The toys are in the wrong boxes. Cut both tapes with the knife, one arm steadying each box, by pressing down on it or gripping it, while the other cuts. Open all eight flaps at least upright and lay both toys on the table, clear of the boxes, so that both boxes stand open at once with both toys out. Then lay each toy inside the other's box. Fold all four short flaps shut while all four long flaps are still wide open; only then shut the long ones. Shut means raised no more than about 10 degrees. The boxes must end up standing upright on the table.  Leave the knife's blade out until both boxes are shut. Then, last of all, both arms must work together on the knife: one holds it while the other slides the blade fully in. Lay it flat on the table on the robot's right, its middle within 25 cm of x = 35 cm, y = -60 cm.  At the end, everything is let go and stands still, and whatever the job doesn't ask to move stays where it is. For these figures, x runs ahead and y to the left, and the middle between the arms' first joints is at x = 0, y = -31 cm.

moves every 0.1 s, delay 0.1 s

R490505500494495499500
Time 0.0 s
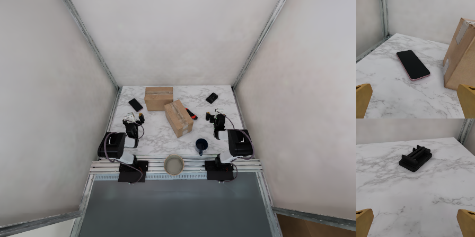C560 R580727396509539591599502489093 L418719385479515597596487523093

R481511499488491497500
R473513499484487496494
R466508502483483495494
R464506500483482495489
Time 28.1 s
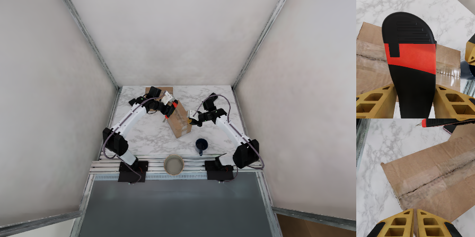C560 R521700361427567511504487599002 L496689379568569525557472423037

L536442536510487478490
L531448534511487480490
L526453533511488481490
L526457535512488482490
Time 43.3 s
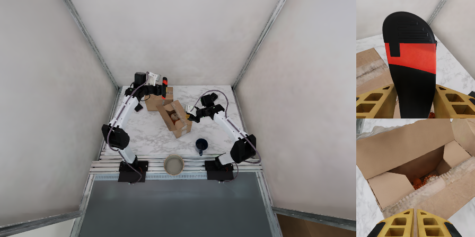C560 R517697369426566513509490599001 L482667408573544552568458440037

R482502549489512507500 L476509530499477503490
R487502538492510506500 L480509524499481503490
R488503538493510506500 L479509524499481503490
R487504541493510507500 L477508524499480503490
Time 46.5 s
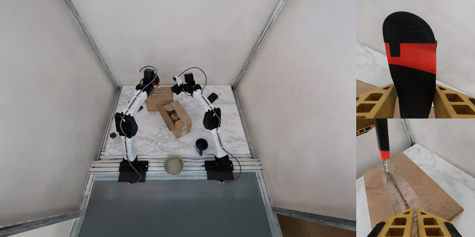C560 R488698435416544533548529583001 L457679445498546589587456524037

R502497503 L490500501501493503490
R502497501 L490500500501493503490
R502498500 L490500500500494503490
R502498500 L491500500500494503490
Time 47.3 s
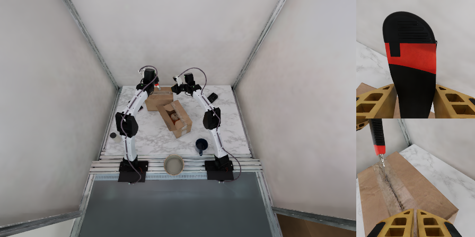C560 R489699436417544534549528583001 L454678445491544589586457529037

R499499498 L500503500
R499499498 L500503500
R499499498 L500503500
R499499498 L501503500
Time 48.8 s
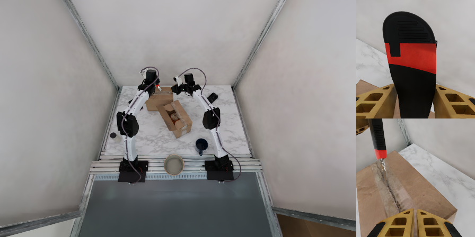C560 R488700437417544534549529583001 L455681445490545589585458531037

R501520505 L498503499
R500519504 L498502499
R500518503 L498501498
R499519503 L498501498
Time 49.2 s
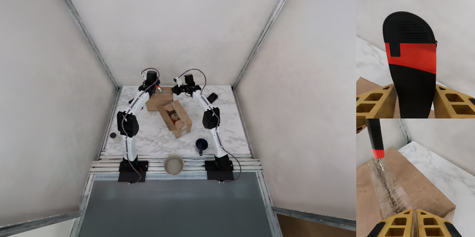C560 R489703438416544533548529583001 L456684445489546588585458532037

R500522502 L498500497
R500518502 L498496498
R500516501 L498493498
R501515501 L498493498
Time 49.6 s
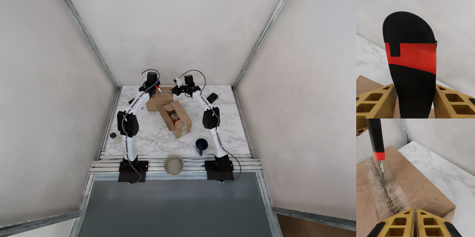C560 R489705438416543533548529583001 L456686445489546588585458532037

R501515501 L498493497
R501515500 L498493497
R501515500 L498493497
R501514500 L499493497
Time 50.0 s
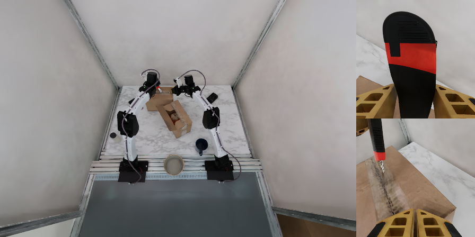C560 R488705438416542533547528584001 L455686446489546588585458532037

R501513500 L499493497
R501513500 L499493497
R501513500 L499494497
R501512500498501498500 L499494498
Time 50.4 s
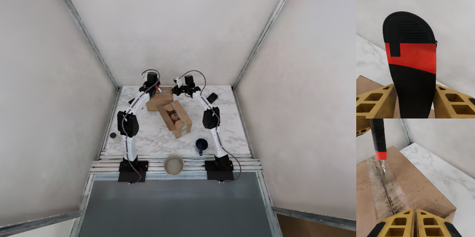C560 R488705438415541532545527585001 L455686445488546588585458533037

R501512500497501498500 L499494498
R501512500497501498500 L499494499
R501511500497501498500 L499494499
R501511500497501498500 L500495499
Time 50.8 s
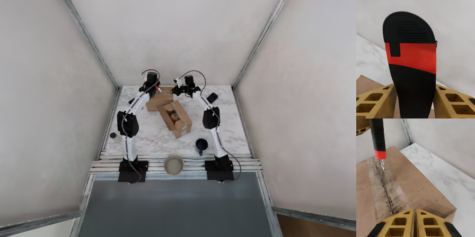C560 R488705438415541532545527585001 L455686445488545588585458533037

R501511500497501498500 L500497499
R501511500497501498500
R501510500497501499500
R501510499497501499500
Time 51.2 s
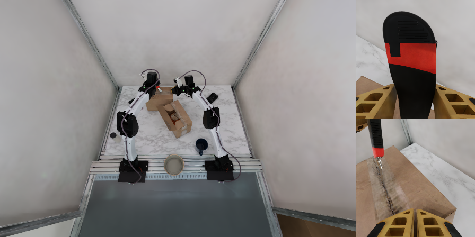C560 R488705438415541532545527585001 L455684445488545589584458533037

R501510499497501499500
R501510499497501499500
R501510499497501499500
R501510499497501499500
R501510499497501499500
R501510499497501499500
R501510499497501499500
R501510499497501499500
R501511499497501499500 L499500500
R501513499497501499500 L498500500
R501515499497501499500 L498500500
R501517499497501499500 L497500500
R501517498496501498500 L497501500
R501517497495501498500 L497503499
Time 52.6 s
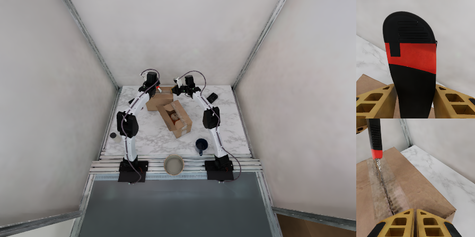C560 R488705439414539533545525586001 L455684445488545589584457533037

R501517496494501497500 L498505499
R501517496494501497500 L498507498
R501517496494501497500 L498508498
R500517496494501497500 L498509499
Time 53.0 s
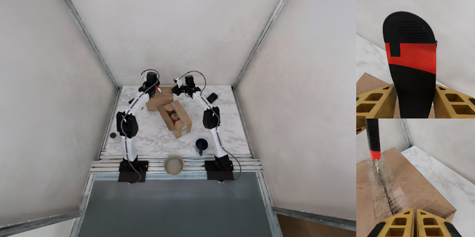C560 R488705439414539533545525586001 L455684444488545588585458533037

R501517496494501497500 L498510500
R501517496494501497500 L499511500
R501517496494501497500 L499511500
R501517496494501497500 L499511501
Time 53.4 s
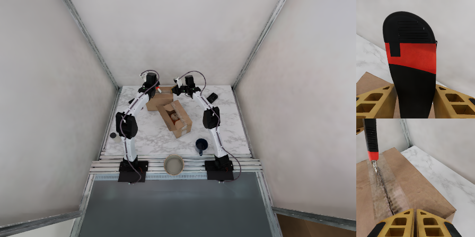C560 R488705439414539533545525586001 L455684443489544589584457532037

R501517496494501497500 L499511501
R501517496494501497500 L499511501
R500517496494501497500 L499511501
R501517496494501497500 L499511501
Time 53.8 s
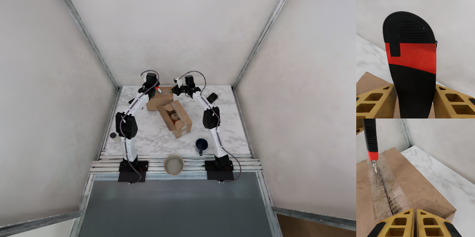C560 R488705439414539533545525586001 L455684443489544589584457532037

R501517496494501497500 L500511501
R501517496494501497500 L500511501
R501517496494501497500 L500511501
R501517496494501497500 L500511501
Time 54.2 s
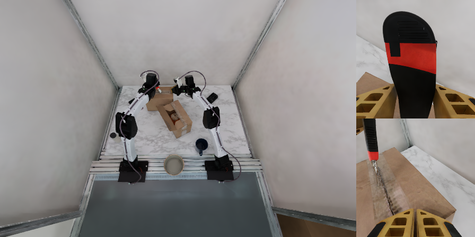C560 R488705439414539533545525586001 L455684443489543590584456532037

R501517496494501497500 L501510501
R501517496494501497500 L501510500
R501517496494501497500 L501510500
R501517496494501497500 L501510500
R501517496494501497500 L501510500
R500517496494501497500 L500509500
R501517496494501497500 L500509500
R501517496494501497500 L500509500
R501517496494501497500 L501509500
R501517496494501497500 L501508500
R501517496494501497500 L500508500
R501517496494501497500 L500508500
R501517496494501497500 L500508500
R501517496494501497500 L501508500
R501517496494501497500 L500507500
R501517496494501497500 L500507500
R501517496494501497500 L500507500
R501517496494501497500 L501507500
R501517496494501497500 L501506500
R501517496494501497500 L500505500
R501517497495501497500 L500505500
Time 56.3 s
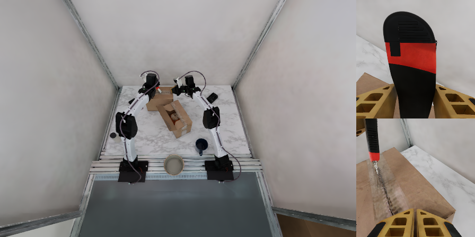C560 R488705439414539533544525586001 L455685443489543590584456532037

R501517497495501497500 L500504500
R501516497495501497500 L500503500
R501516497495501497500 L500502499
R501516498495502497500
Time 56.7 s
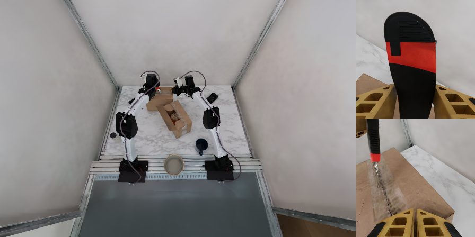C560 R488705439414539533544526586001 L455686443489543589584456532037

R501516498495502497500
R501516498495502497500
R501516498495502497500
R501516498495502497500
R501516498495502497500 L501499501
R501516498495502497500 L501497503
R501516497495502497500 L502495505
R501516498495502497500 L502493506
R501516498495502497500 L502492506
R501516497495502497500 L500492506
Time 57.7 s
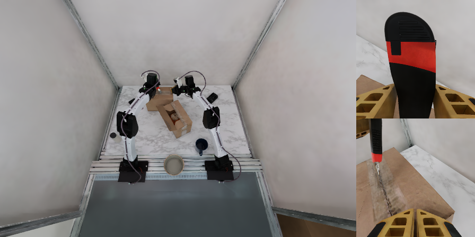C560 R488705439414539533544526586001 L455686445489544589585458532037

R501516498495502497500 L500492505
R501516497495502497500 L500491505
R501516498495502497500 L501490504
R501516497495502497500 L501490503
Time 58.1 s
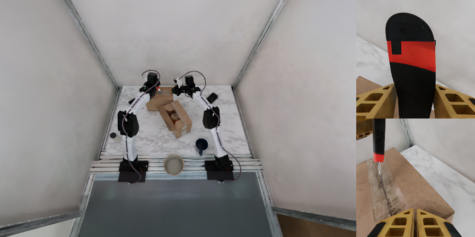C560 R488705439414539533544526586001 L455687446489545589585458532037

R501516498495502497500 L501489502
R501516498495502497500 L501489501503500498490
R501516498495502497500 L501489501503500498490
R501516497495502497500 L501489501
R501516497495502497500 L501490501
R501516498495502497500 L500490501
R501516498495502497500 L500490501
R501516498495502497500 L500491500
R501516498495502497500 L500491500
R501516498495502497500 L500491500
R501516498495502497500 L500491500
R501516497495502497500 L500491500
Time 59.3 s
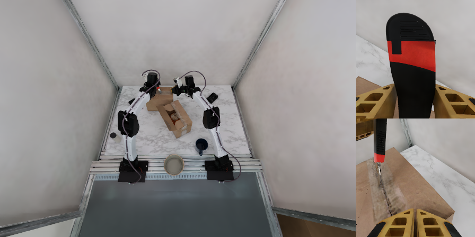C560 R488705439414539533544526586001 L456687446488545588585459532037

R501516497495502497500 L500491501
R501516498495502497500 L500491501
R501516498495502497500 L500491501
R501516498495502497500 L500492501
